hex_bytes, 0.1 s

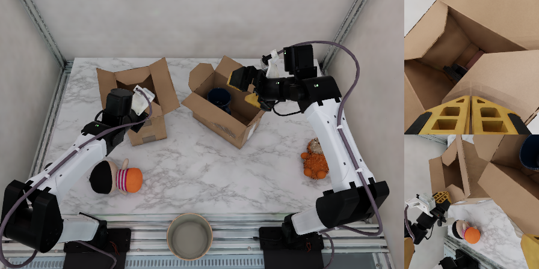R 122 637 498, -73 57 38, 63 77 5, 91. L -191 782 537, 12 61 79, 81 39 -43, 0. Camera 973, 2 87 49, 100 -3 0

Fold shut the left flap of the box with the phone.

8008008008008008000527DB81082C80A81680AFFF
